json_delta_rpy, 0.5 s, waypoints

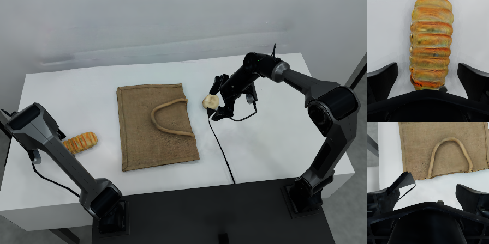R 294 -59 235, 5 48 -88, 100 -8 2, 99. L 305 496 28, 13 -32 -94, -90 -43 2, 98. Camera -314 111 1070, 55 -6 -83, -10 -99 0

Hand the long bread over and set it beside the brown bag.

{"right": {"position": {"x": 0.2, "y": 0.1, "z": 0.2}}, "left": {"position": {"x": -4.4, "y": 6.1, "z": 55.0}, "rotation": {"roll": -0.4, "pitch": 0.3, "yaw": 0.1}, "grip": 1.00}}
